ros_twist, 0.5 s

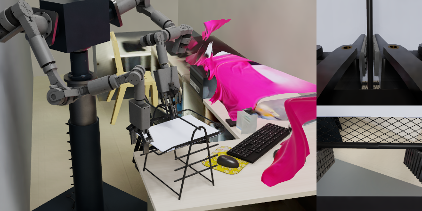R 487 -186 202, -1 0 -100, 95 -30 -1, 81. L 517 1 291, 33 -10 -94, -30 -95 0, 6. Camera 1519 -1372 1055, -57 72 -39, 78 62 0

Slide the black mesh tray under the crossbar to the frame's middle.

right_twist: {linear: {x: 0.003, y: 0.010, z: 0.000}, angular: {x: 0.00, y: 0.00, z: 0.00}}
right_gripper: {position: 0.081}
left_twist: {linear: {x: 0.000, y: 0.000, z: 0.000}, angular: {x: 0.00, y: 0.00, z: 0.00}}
left_gripper: {position: 0.000}
